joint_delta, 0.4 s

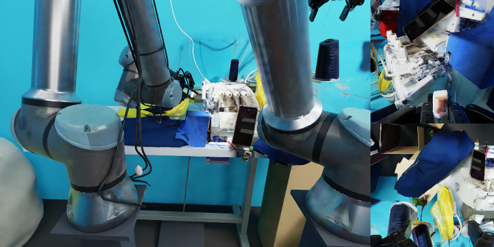R joints 44 -126 110 -95 -71 -42, 372 -338 433, 48 -2 -88, 0 100 -3, 88. L joints 66 -74 142 -212 -116 -59, 482 71 163, 49 -69 -53, -10 56 -82, 21. Camera -375 67 374, 93 4 -37, 4 -100 1

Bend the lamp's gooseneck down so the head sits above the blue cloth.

L499517513464491488479
